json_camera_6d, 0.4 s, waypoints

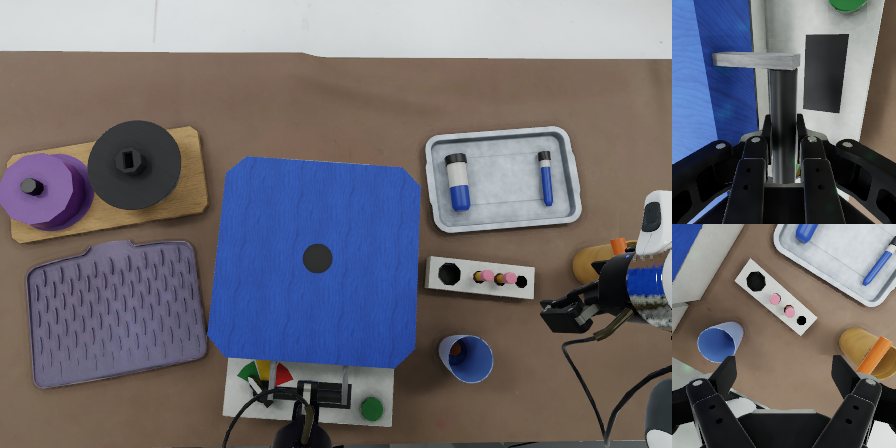R 316 87 579, -2 16 99, 83 -55 11, 87. L -41 255 646, 0 -19 98, -8 98 19, 20. Camera 851, 2 -16 -99
{"right": {"position": [0.316, 0.087, 0.579], "rotation": [-0.561, -0.819, 0.119, 0.828, -0.551, 0.107], "gripper": 0.087}, "left": {"position": [-0.041, 0.255, 0.646], "rotation": [0.997, 0.077, 0.010, -0.078, 0.980, 0.186], "gripper": 0.020}}

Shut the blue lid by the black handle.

{"right": {"position": [0.317, 0.087, 0.579], "rotation": [-0.559, -0.821, 0.120, 0.829, -0.550, 0.102], "gripper": 0.087}, "left": {"position": [-0.045, 0.255, 0.646], "rotation": [0.998, 0.069, 0.013, -0.070, 0.984, 0.164], "gripper": 0.042}}
